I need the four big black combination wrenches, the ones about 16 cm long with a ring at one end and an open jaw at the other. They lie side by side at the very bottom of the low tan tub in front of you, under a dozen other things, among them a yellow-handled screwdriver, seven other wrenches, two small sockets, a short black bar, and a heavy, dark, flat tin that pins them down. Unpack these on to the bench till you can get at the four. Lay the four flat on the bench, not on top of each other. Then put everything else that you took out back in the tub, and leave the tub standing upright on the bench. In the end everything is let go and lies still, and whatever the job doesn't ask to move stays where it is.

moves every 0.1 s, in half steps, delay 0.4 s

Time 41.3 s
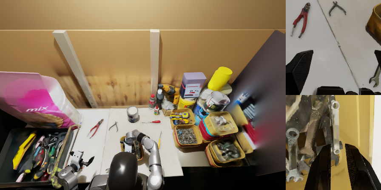C549 R468753324475596487404473491017e512690310 L410720306531559575593496464083e415715242

R500516502
R500516502
R498518502
R500512502
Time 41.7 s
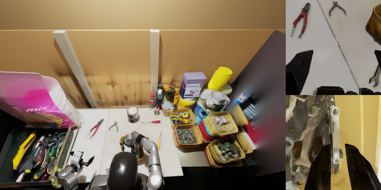C549 R467757323474596486404473491017e511692309 L410720306531559575593496464083e415715242

R502506504
R502502502502500498482
R502502502502500498482
R502502502502498498491
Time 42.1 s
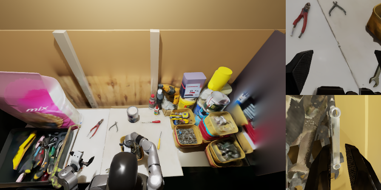C549 R466759323475596487404473491017e510694309 L410720306531559575593496464083e415715242

R502502502502498498491
R504502502502498498491
R506478502502500496491
R508456501501500492491
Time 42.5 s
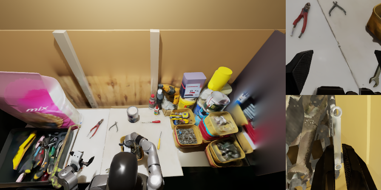C549 R466760323475596487404473491009e509694309 L410720306531559575593496464083e415715242

R508434499503500482491
R504424494502500474491
R506422496501502466491
R506422496501502466491
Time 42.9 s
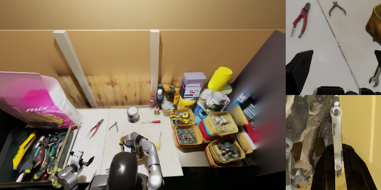C549 R468758324478597489403477491009e510693309 L410720306531559575593496464083e415715242

R500448496498502480491
R498474498497504492491
R496492500
R496494500
